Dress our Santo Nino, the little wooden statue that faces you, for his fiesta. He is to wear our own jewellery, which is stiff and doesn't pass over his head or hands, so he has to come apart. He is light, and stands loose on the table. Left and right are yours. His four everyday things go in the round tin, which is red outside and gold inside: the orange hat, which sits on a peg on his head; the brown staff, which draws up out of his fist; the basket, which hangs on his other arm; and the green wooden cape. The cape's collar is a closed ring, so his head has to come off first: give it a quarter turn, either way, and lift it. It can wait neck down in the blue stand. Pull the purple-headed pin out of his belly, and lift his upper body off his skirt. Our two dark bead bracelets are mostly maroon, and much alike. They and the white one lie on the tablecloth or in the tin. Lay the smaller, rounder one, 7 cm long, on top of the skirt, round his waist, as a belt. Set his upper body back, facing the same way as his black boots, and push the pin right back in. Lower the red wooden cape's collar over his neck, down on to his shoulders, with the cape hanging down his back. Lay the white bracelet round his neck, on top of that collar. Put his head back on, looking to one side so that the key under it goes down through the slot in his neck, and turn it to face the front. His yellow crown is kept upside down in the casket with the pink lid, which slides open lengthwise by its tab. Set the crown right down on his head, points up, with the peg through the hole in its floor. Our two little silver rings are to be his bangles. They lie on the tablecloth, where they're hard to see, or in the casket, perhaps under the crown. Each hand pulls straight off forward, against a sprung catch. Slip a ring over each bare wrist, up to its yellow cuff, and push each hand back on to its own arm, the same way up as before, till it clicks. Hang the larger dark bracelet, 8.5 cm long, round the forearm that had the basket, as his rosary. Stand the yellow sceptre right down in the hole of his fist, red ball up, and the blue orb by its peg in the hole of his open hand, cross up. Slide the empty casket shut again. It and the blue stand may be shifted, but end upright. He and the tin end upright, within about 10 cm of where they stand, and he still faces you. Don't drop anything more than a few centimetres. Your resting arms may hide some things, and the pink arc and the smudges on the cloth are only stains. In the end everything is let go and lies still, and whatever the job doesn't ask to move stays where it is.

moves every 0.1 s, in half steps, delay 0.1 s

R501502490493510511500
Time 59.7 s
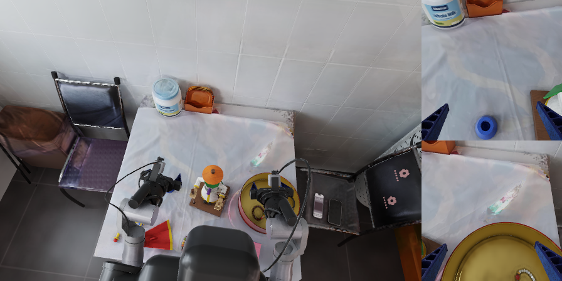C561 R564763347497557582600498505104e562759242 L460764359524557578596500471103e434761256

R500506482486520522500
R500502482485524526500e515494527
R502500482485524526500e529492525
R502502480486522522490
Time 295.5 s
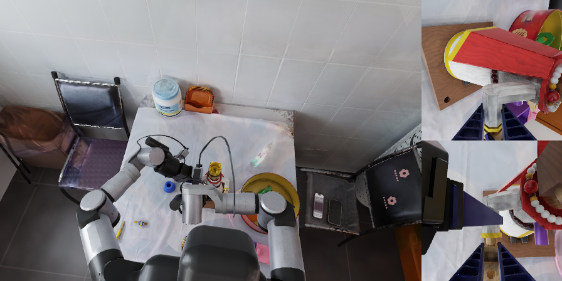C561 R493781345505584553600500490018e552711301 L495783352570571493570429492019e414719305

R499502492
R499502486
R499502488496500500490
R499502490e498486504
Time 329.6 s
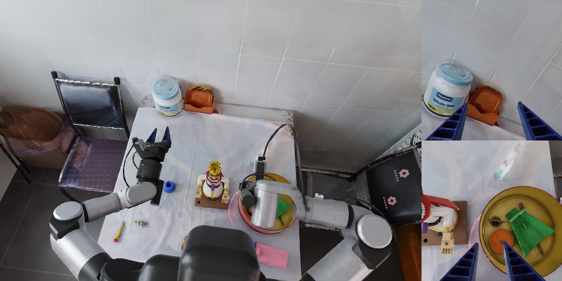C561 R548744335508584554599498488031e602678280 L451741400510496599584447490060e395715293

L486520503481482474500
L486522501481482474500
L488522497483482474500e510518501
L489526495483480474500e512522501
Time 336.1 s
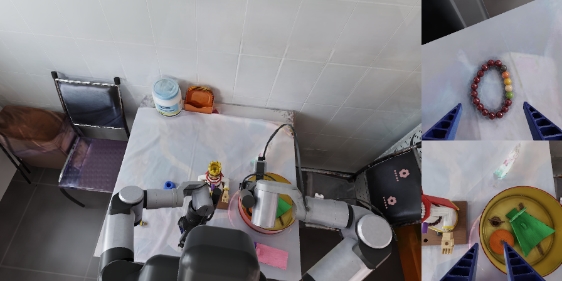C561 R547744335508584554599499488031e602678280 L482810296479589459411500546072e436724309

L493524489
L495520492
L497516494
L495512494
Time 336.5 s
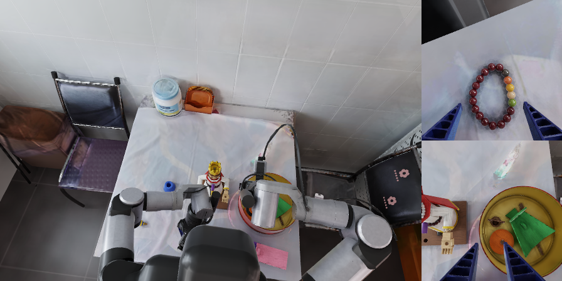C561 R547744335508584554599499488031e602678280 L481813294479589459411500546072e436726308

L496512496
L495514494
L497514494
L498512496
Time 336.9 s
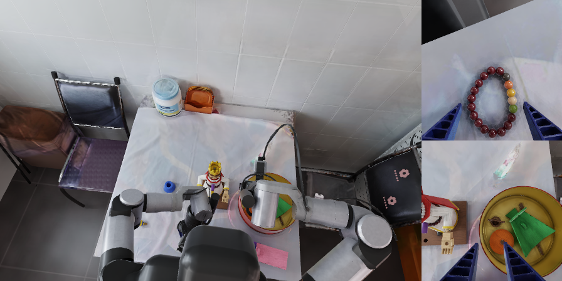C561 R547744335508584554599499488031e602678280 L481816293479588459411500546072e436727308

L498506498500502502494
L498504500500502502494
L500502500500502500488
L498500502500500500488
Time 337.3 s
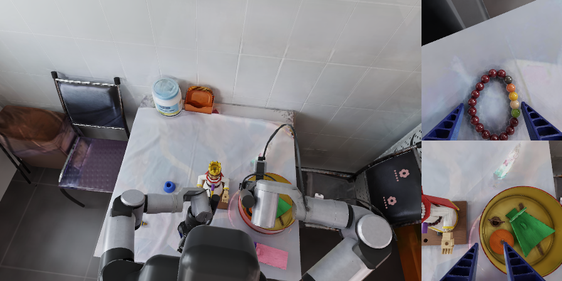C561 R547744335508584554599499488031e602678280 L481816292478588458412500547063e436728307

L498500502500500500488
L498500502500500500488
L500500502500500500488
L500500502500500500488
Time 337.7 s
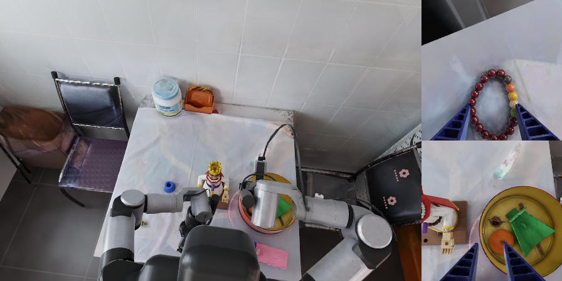C561 R547744335508584554599499488031e602678280 L481816292478588458411500546052e436728307

L500500500500502500494
L500500500500502500494
L498500500500500500494
L500500500500500500504
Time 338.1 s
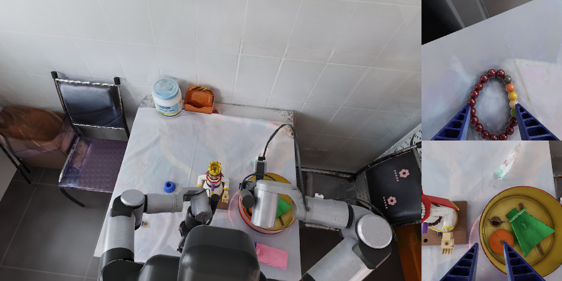C561 R547744335508584554599499488031e602678280 L481816292478588458412500547052e435727308

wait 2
L500482502502502500500
L500464502504502498500
L507464507513506489500
L511472507520510482500
L515478506524512479500
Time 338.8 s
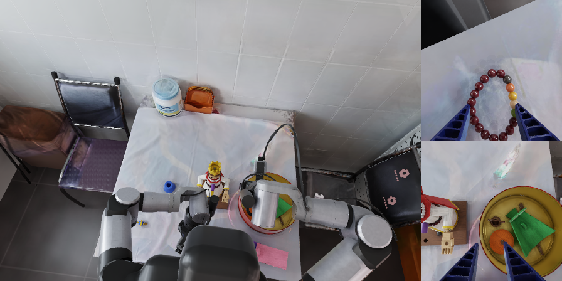C561 R547744335508584554599499488031e602678280 L481810293483593467413502550052e431725308

L515480506524514479500e461506488
L513482507524514479500e460516480
L512484503522510480500
L512484503522510482500
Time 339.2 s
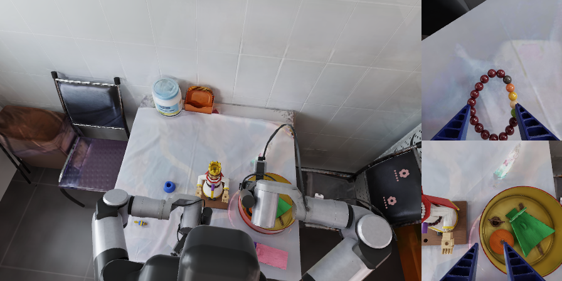C561 R547744335508584554599499488031e602678280 L484807296495599486418504558052e422725305

L514484503522512482500e463524470
L512486503522512480500e460536460
L512486501522510480500
L506490499515554488500
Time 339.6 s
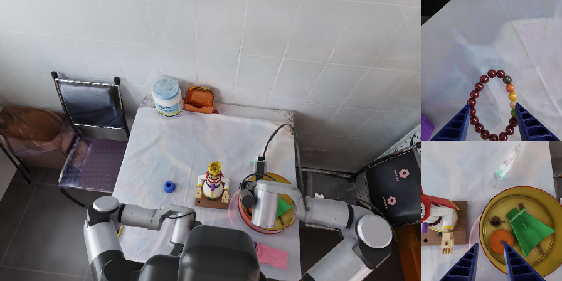C561 R547744335508584554599499488031e602678280 L487803298509600503424505565052e416727301

L502498496510596501500e488488501
L498500504513604505500e497488506
L500500500510602503500
L498500504512602503500
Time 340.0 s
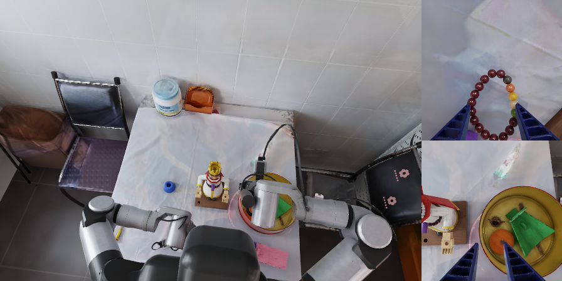C561 R547744335508584554599499488031e602678280 L488803297511599503491498600052e413724302

L498500504513602505500
L498500502511604505500e510482515
L498500504513604505500e509488511
L498500502513604505500
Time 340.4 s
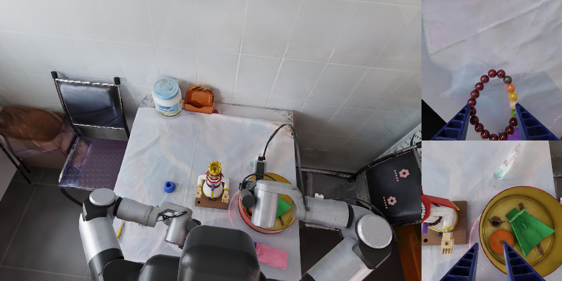C561 R547744335508584554599499488031e602678280 L488803297511599504565490575052e415717306

L500500502511604505500
L500500504511604505500
L500500504513604505500e517488512
L500500502512604503500e515494508
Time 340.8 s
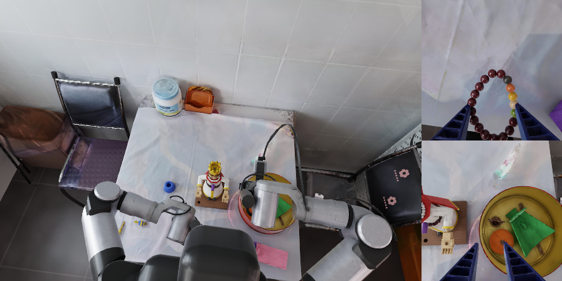C561 R547744335508584554599499488031e602678280 L488803297510599504599490504052e419712310

L500502500510602503500
L500500502511604505500
L500500502513604505500
L500500504513604505500e519488508
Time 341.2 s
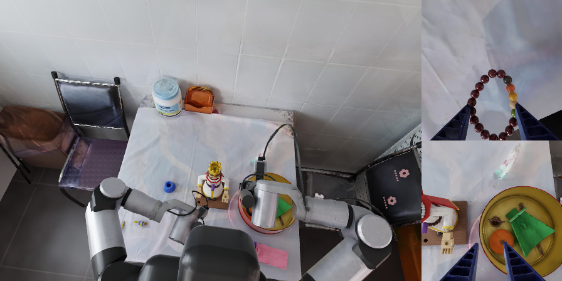C561 R547744335508584554599499488031e602678280 L487803297510599504572495431052e423709312

L500500502513606505500e515492506
L502500500510604503500
L502500500510604503500
L500500502512604503500
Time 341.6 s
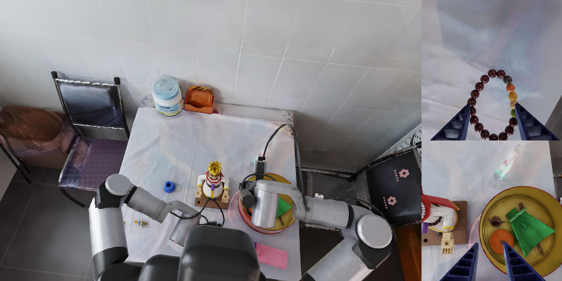C561 R547744335508584554599499488031e602678280 L487803297510599503501503400052e427706314

L500500502512606503500e508490503
L502500522522560498500e487512495
L508498539531512487500
L506498542530500483500
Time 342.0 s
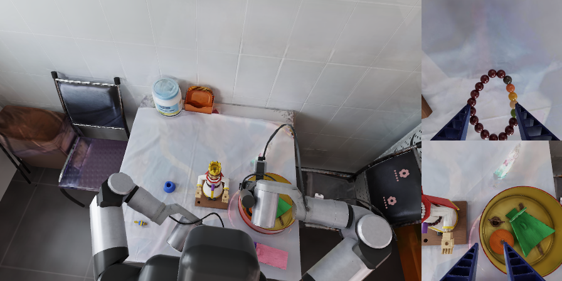C561 R547744335508584554599499488031e602678280 L489803302516598515456521412052e426705314

L504500538530502483500
L502500540531502485500e461548476
L504500536529500485500e459554470
L508498535528500483500
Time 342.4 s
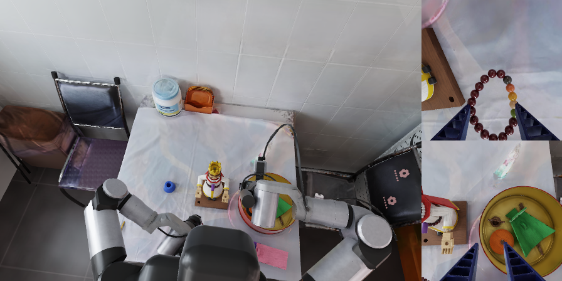C561 R547744335508584554599499488031e602678280 L491802312529588537460546421052e420712310

L510498535530500483500
L510498533531500485500
L511496531531500485500e474558459
L517492528531500485500e471562451
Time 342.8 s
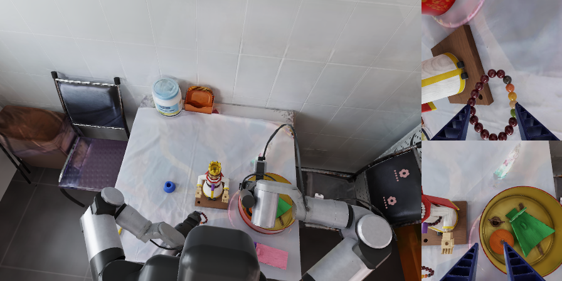C561 R547744335508584554599499488031e602678280 L495800319541573555466568435052e416721305

L515494527531498485500
L523488524530500483500
L524488520531500485500
L530482517531500485500e501554454
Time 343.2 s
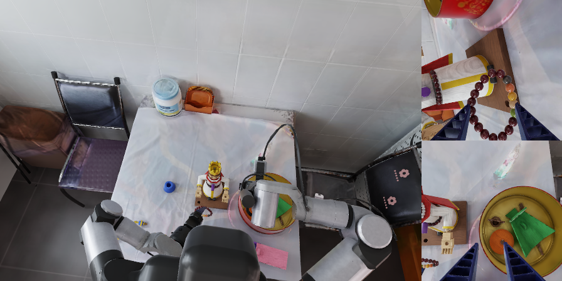C561 R547744335508584554599499488031e602678280 L500796325549552570476585453052e414732297

L534480513531502485500e503556449
L535478508530500483500
L543472506532500483500
L548468501533500484500
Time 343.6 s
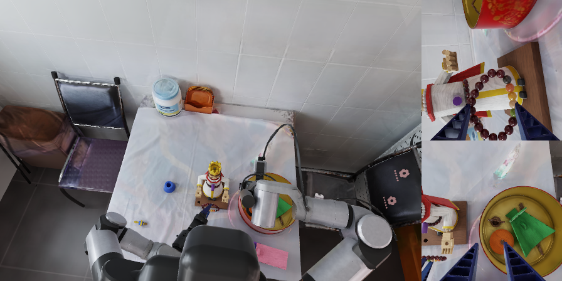C561 R547744335508584554599499488031e602678280 L508790327555527579488596475052e418742289

L554466498533500484500e542546463
L560462494533500484500e546544459
L560462494530500483500
L534476498517500490500
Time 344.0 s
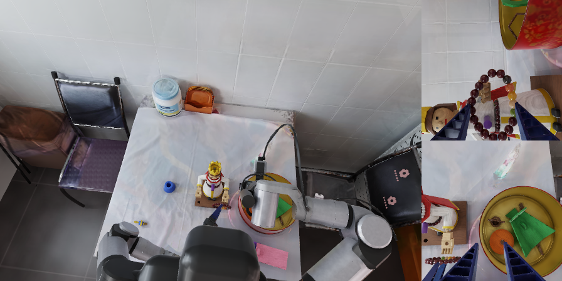C561 R547744335508584554599499488031e602678280 L521781326557501582501600499052e426749284

L506496501
hold
hold
hold
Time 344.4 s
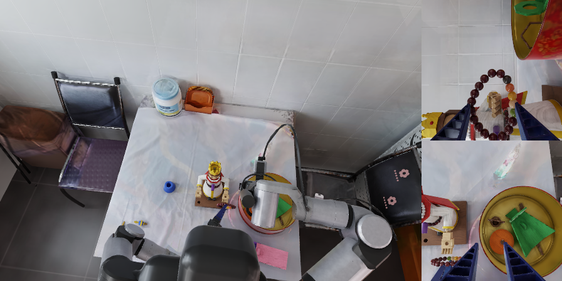C561 R547744335508584554599499488031e602678280 L522781326557499582501600501052e430751283

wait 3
L497502508
L494502517500500504500
L500502538
L508498555
L511496563
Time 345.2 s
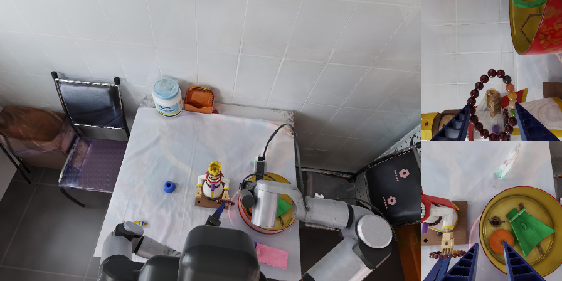C561 R547744335508584554599499488031e602678280 L522781333557500582499600500052e430749285

L508498559
L506498540
L509498531
L513500529
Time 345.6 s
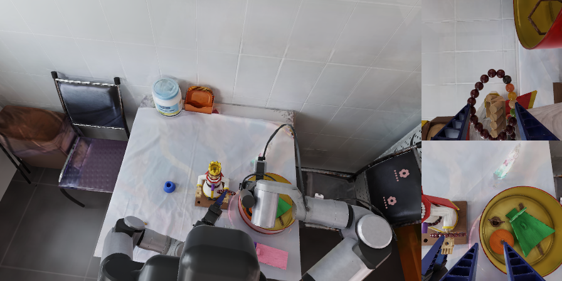C561 R547744335508584554599499488031e602678280 L523781342557500582499600501052e431747289

L513498527e506500503
L510498521e504500500
L508498517
L509500513
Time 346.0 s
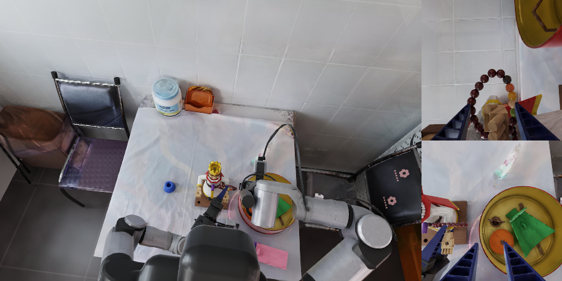C561 R547744335508584554599499488031e602678280 L525781347557500582499600501052e432747290

L509498509
L510500503
L512504501
L514506499
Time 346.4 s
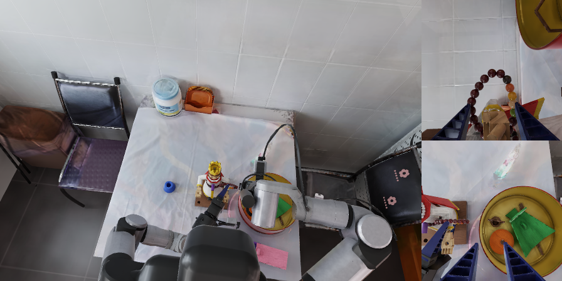C561 R547744335508584554599499488031e602678280 L526782348557500582499600501052e434747290

L512504499
L508502499
L504500500
L504498500
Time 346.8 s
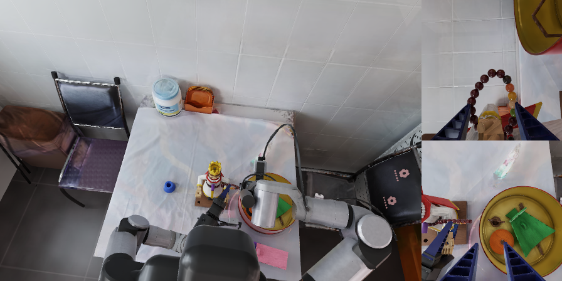C561 R547744335508584554599499488031e602678280 L527782348557500582499600501052e435747290

L504498500
L504500500
L504500500
L504498500
L504498500
L504500500
L504500500
L504498500
L504498500
L504498500
R505520475490502503500 L504500500500502498527
R509538451480504504500 L504500500500502498527
R512542446478506504500 L504498498500502500517
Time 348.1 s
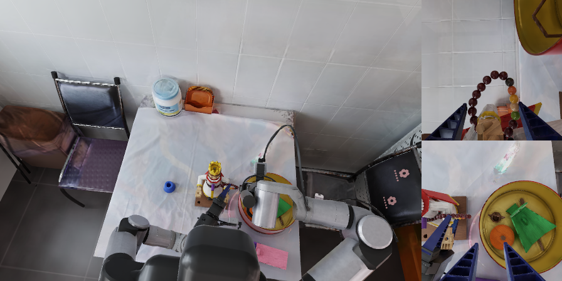C561 R548748330507587548599499487031e603679279 L527782348557500582500600501076e435747290

R510542447478506504500 L496498480
R512546444476506505500 L488498465
R510544447478504504500 L483502458
R512542446478504504500 L481500458
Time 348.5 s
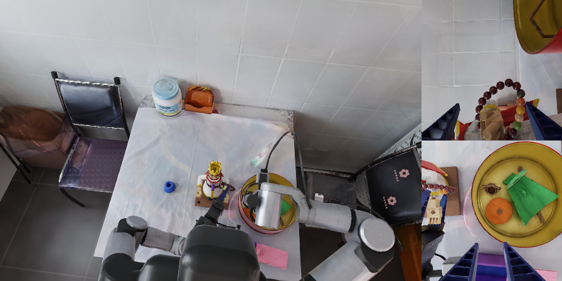C561 R550757319505594533599500483031e606681277 L525782343557500582500600501078e432748288

R512544442477506506500 L479500458
R512544444479506506500e516526484 L482500462
R512542446478506504500e513528487 L462500468491498493494
R510540445478506504500 L441500474485494490494
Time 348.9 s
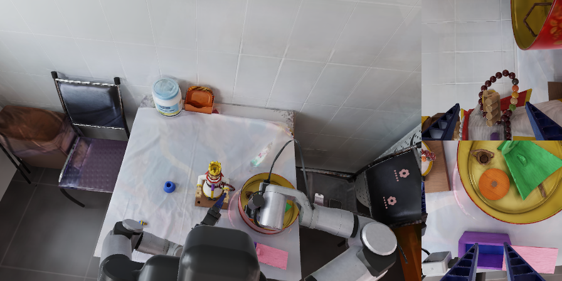C561 R552766308502598517598502480031e608685274 L519782336556501583502600498076e427748286

R510540447478506504500 L433500475485494488492
R509526467486504501500 L462498482491498491495
R509526469486504501500 L460498486489496493500
R509536455482504504500 L444496486485494488500
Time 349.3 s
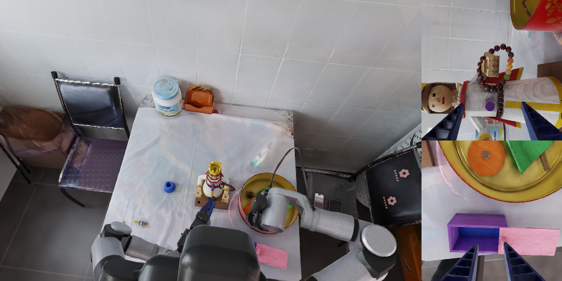C561 R553772299500600506597501477031e610688272 L508782333554504584508599490068e417746283

R512544444478506504500 L430500485483494488500
R511526467486504503500 L461500488489498493500
R509526467486504503500 L461500488489496491494
R509536455480506504500 L444500486484492486494
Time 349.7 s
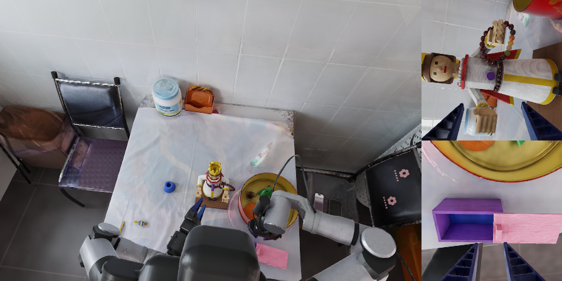C561 R554778291497600494597502475031e612691270 L497782331551509586516597480066e408742281

R512542442476508505500 L430504483482492486500
R509524467486504501500 L463500488491496491500e466486479
R505508489 L463502488489496491494e469488477
L446504484484492484494
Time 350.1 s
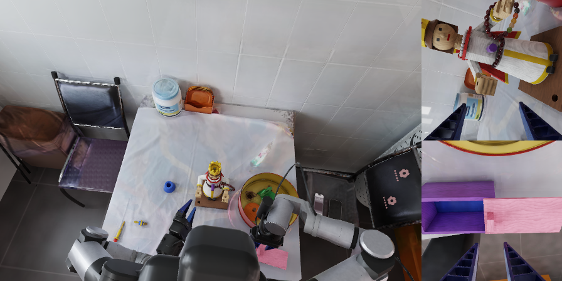C561 R556784284495599484596500472031e612694268 L486782328547513587526593472060e400738277

L438508484484490486492
L442510482484490484495
L438512480482490482500
L448510483486492485500
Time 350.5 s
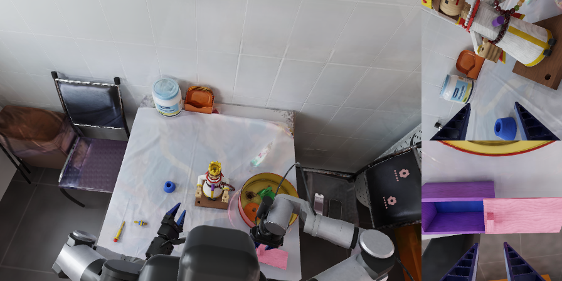C561 R556784284495599484596500472031e612694268 L472785325542519589539584463053e393734273

L450512483486490483494
L442516480482488480494
L454514483486490485494
L456514483486490485500
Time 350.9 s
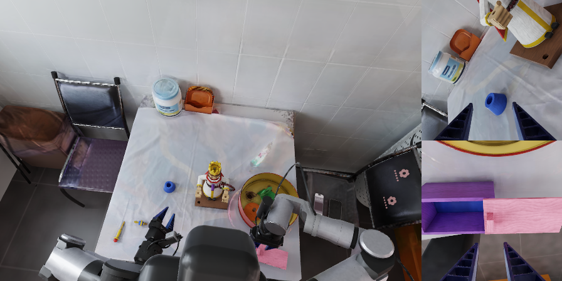C561 R556784284495599484596500472031e612694268 L461787322537524590552575459046e388728270

L445518478484488480500
L456516483489492487500e479480476
L458516480489492487494e481480476
L445518478484488482494
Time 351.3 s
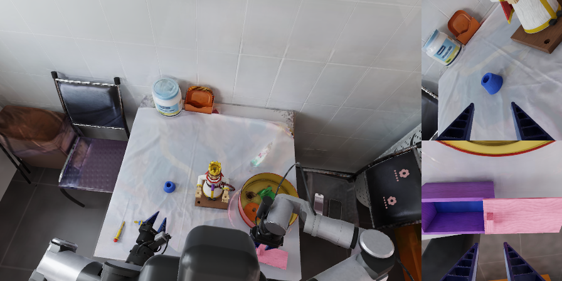C561 R556784284495599484596500472031e612694268 L451790319533528590565563457042e384724266

L452518479487490487494
L453518477486492485500
L445518472484490482500
L447520473485492488500
